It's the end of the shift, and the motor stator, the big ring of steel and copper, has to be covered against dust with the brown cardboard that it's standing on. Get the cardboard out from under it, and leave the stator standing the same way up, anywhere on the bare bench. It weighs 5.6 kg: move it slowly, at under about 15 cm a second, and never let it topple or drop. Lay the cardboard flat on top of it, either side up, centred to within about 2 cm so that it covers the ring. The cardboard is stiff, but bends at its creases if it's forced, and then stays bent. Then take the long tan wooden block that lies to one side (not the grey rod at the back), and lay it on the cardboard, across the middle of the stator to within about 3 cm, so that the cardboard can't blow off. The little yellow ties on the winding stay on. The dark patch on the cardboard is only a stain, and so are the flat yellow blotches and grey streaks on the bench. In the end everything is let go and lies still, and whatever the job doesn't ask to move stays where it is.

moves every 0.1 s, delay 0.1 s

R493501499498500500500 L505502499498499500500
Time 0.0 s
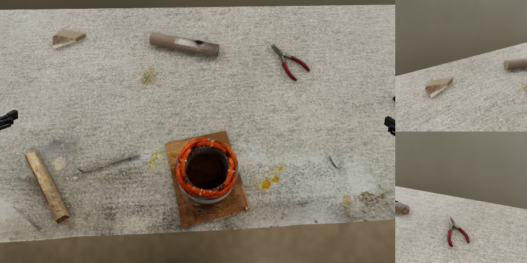C570 R604646311473557577594499534066e610631209 L397648319535560572590499457066e383634224

R487502497496500499500 L511505498497497500500
R476503495494500498500 L520509496494495502500
R469504494492501497500 L527514494491493502500
R465504493492500496500 L530514493491493502500
R467504494492500496500 L530514493492493502500
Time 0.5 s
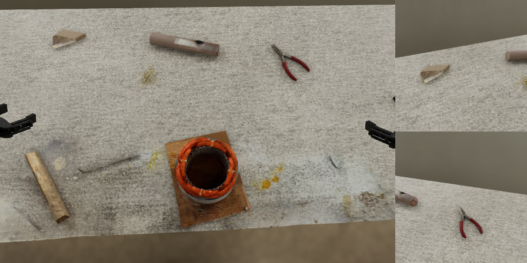C570 R593647308475565572595502532066e611628211 L406652317528568568594495466066e384634225

R467504494491500497500 L530513494492493502500
R467503494491499497500 L530513494491493502500
R467502494492499496500 L530512494491493502500
R467503494492500496500 L530511495492493503500
R466502494492500497500 L530510495492493503500
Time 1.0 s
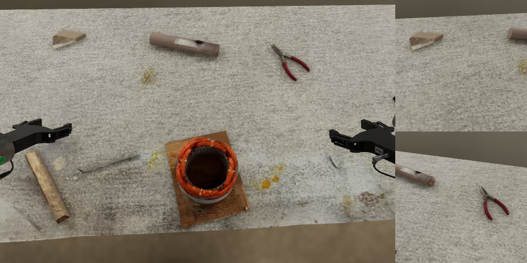C570 R575650304479577560595504530066e611621221 L422660313517580558598492483066e388633235

R466502494492500497500 L531510495492493502500
R466502494492499497500 L532511495492493502500
R465502494492499497500 L532511494491494502500
R465501494492500497500 L533511494491494501500e521482530
R464502494492499497500 L533511495491493501500e521480527
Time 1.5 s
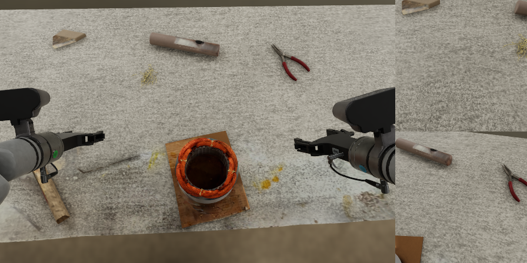C570 R558653301483587546596504527066e605612237 L438667309507589545600493499066e398628252

R463502494492499498500 L531510495492493502500
R463503494491499498500 L532510494492493502500
R463503493491499498500 L533512494491493501500e531487522
R463503493491500498500 L534513494491493501500e529484519
R463504493491500498500e468484522 L532513496493495501500
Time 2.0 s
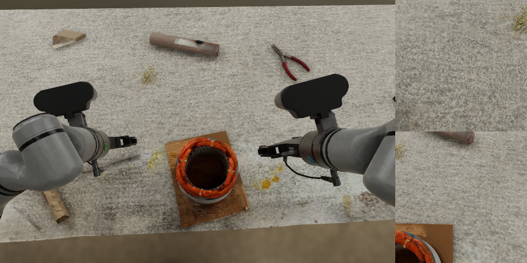C570 R540655297487594532597505525066e591605253 L453674306498595530599497516066e412622264

R465503493492499498500e470484517 L531514497494496500500
R477500496496499499500 L520510498496497500500
R481501496496500500500 L516510499e511494504
R482503496495501499500 L514512500498499500500e509494504
R481503495495500499500 L513510501
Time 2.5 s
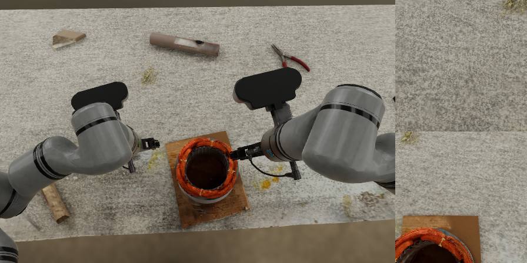C570 R527656295490597521597505524066e579600260 L464680305496597522598499522066e422620269

R484502496496499499500e486491505 L512508501499499500500
R491501497e493491501 L508506500
R492499499499500500500 L506505501
R493500499 L505505501
R492501498498500500500 L506505501e503496502
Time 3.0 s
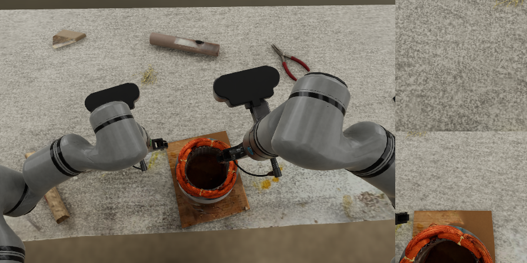C570 R521657293491598516597505524066e572597262 L469684306496598521597500523066e426620270

R492502498498500499500 L505506501e503496502
R493502498498500499500 L504504502
R493501498498500499500e493493501 L504505501
R496501499e497493500 L504503500
R497498500 L502501500
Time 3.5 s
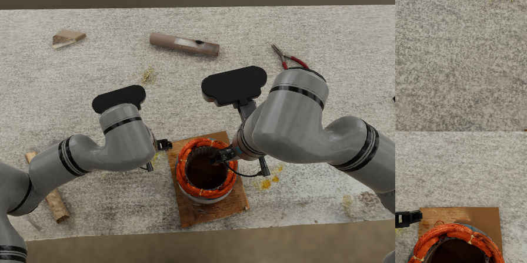C570 R518658292492599513597505523066e569596263 L471686306496598521597500523066e427619270

hold
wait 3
L503502501
L505504502
L504504501
L504503501
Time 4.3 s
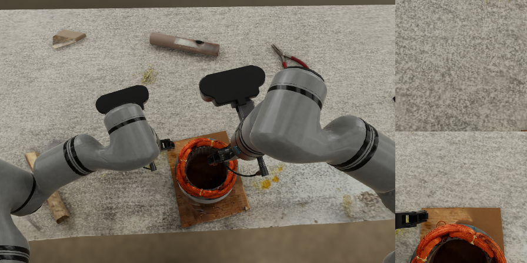C570 R517657292492599513597505523066e568595263 L472687306496598521597499523066e428620270

L505504502
L504503502499501500500
L502504500
L501504499
L500505499
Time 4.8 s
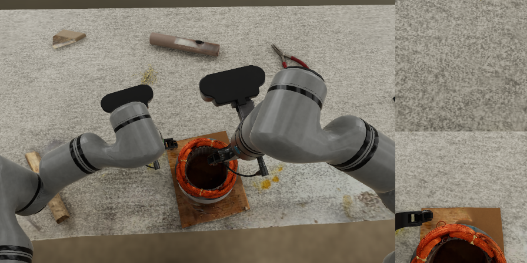C570 R517657292492599513597505523066e568595263 L474689307496598520598500522066e430620270

L499505500
L500500500
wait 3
L500502500
L500504500
L500503500
L500503500
L500503500
L500503500
L500503500
L500503500
L500503500
L500503500
R500504500 L500503500
R500508500 L500503500
R500517500 L500503500
R499524500 L500503500
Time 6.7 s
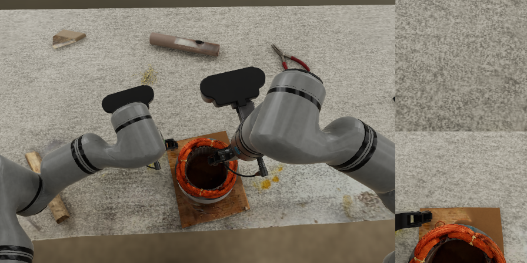C570 R518660293492599513597505523066e569596263 L474689307496598520598500522066e430621270

R499528500 L500503500
R499528500 L500503500
R503523500 L500503500
R507518501 L500503500
R509509502 L500503500
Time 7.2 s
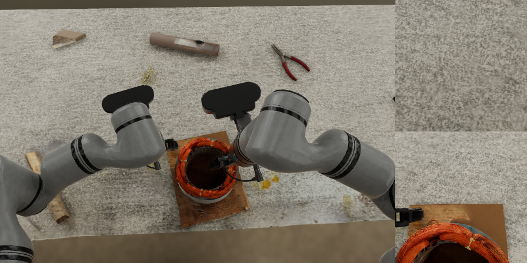C570 R519672293492599513597505523066e571603263 L474689307496598520598500522066e430621270

R510502502 L500503500
R510499503 L500503500
R508499502 L500503500
R507499501 L500503500
R507498501 L500503500
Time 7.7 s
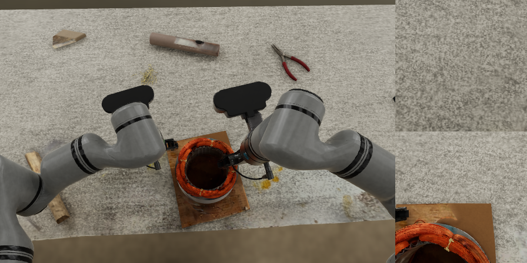C570 R523673294492599513597505523066e575604262 L474689307496598520598500522066e430621270

R509498502 L500503500
R512499503 L500503500
R515499503 L500503500
R518498504 L500503500
R521498505500501497500 L500503500
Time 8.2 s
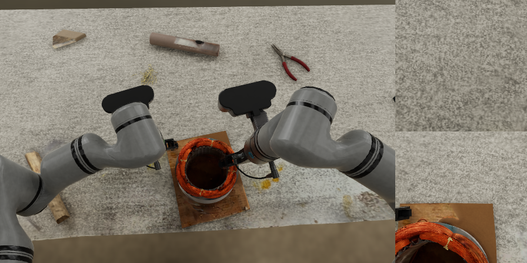C570 R524672294488599512597508524067e578605261 L474689307496598520598500522066e430621270

R524499505500502496500 L500503500
R526499506501503496500 L500503500
R526499506501502496500 L500503500
R527499507501502495500 L500503500
R527499507501502495500 L500503500
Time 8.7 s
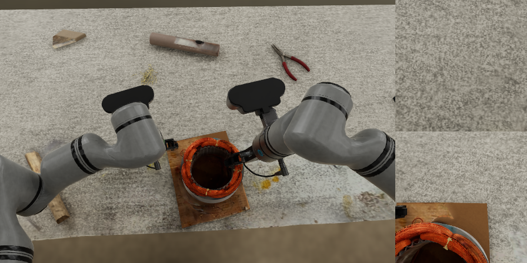C570 R527672295487599511596510525067e580604260 L474689307496598520598500522066e430621270

R528499507501502495500 L500503499
R529500508501503495500 L500503499
R529500508501503495500 L500503500
R529500508501503495500 L500503500
R530500508502503495500 L500503499
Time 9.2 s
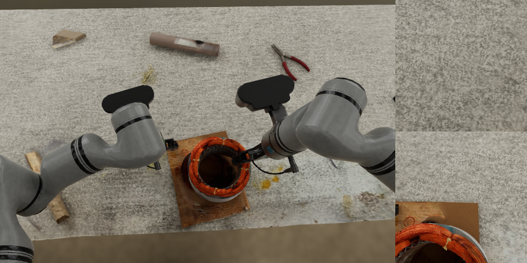C570 R531671296487599511596510526067e583604258 L474689307496598520598500522066e430621270

R531500508502504495500 L500503499
R531500509502503495500 L500503499
R530500509501503495500 L500503499
R530500509501503495500 L499503499
R531500509502504495500 L499503499
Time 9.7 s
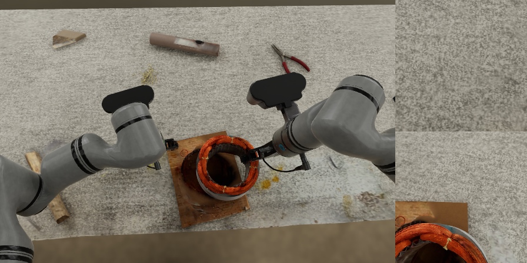C570 R535671297486598511596511527067e586604257 L474689307496598520598500522066e430621270

R533500509502504494500 L500503499
R533500510502503494500 L500503499
R532500510501503495500 L499503499
R531499509501503496500 L499503499
R531499508502503496500 L499503499
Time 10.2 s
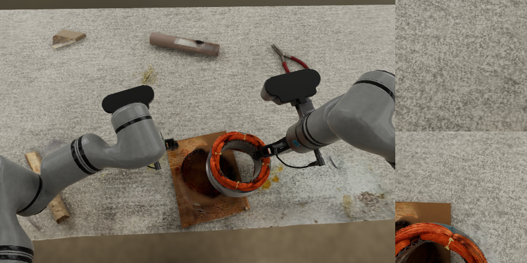C570 R543671299488599511596509526067e589604255 L474689307496598521598499522066e430621270

R530500508502503496500 L499503499
R531501508501503496500 L499503499
R531501508501503496500 L499503499
R533501508501503496500 L499503499
R533501508501503496500 L499503499
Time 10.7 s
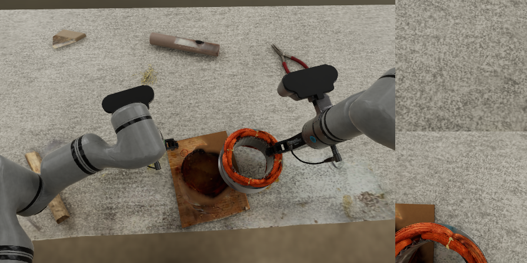C570 R550671300487598512596510526067e592603252 L474689307496598521598499522066e430621270

R533501508501503495500 L499503499
R532501507501503495500 L499503499
R533501507501503495500 L499503499
R533501507501503496500 L499503499
R528502505500503496500 L499503499
